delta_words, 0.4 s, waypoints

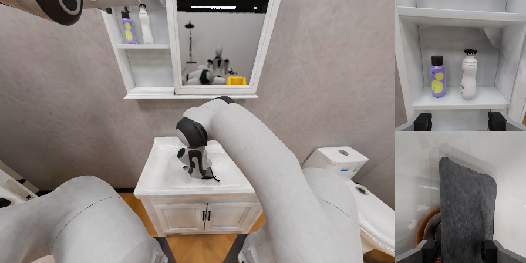R 42 746 596, 50 84 22, 86 -50 -4, 41. L -274 -126 574, 2 28 96, 100 -4 -1, 55. Camera 612, 0 55 83, 100 0 0

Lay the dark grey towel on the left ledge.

R left 1 down 1 ccw 1 L right 2 up 6 near 23 tipaway 2 cw 1 tipleft 2 open 2
